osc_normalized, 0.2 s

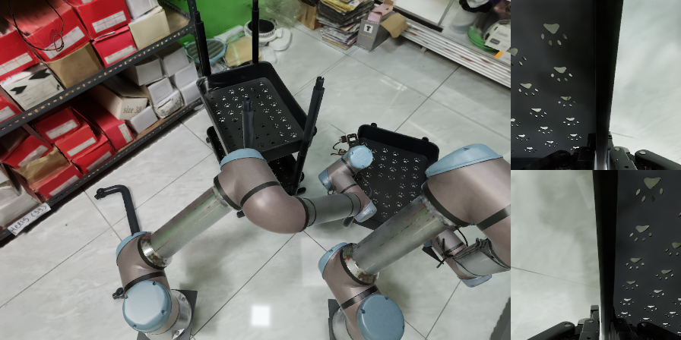R 476 -661 217, 60 -23 -77, 36 93 0, 11. L 663 -369 214, 60 -21 -77, 33 94 0, 11. Camera -97 14 1209, 55 3 -83, 6 -100 0

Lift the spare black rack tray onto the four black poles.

[-0.026, 0.056, 0.340, 0.000, 0.000, 0.000, 1.00, -0.032, 0.057, 0.340, 0.000, 0.000, 0.000, 1.00]
